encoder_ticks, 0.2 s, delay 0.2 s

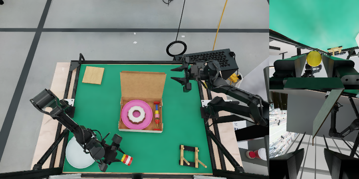R joints -51 52 22 29 -49 -9, 135 -186 271, 4 100 0, -99 4 -16, 39. L joints -42 104 50 16 -17 -3, -274 89 84, -30 -75 -59, 88 -45 14, 38. Camera -284 9 1012, 40 1 -91, 1 -100 -1
1472,2636,2300,2381,1496,1944,39,1570,3232,2619,2231,1851,2018,38

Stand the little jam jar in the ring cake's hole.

1472,2636,2300,2381,1496,1944,40,1631,3168,2766,1919,1941,2206,27
